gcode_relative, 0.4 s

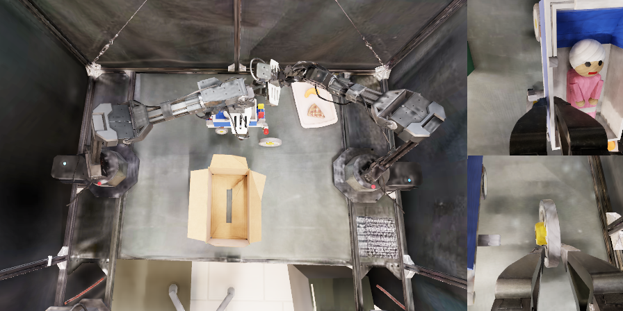R 290 -54 115, 8 72 -69, 100 -2 9, 13. L 145 -19 169, 0 -2 -100, 100 0 0, 3. Camera -144 -1 987, 21 1 -98, 2 -100 -1

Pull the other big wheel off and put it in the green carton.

T1 G91 G1 X-1.2 Y0.2 Z-0.4 A0.1 B-1.7 C0.3 S0.0
T2 G91 G1 X1.1 Y0.4 Z0.4 A0.3 B0.2 C0.1 S0.0
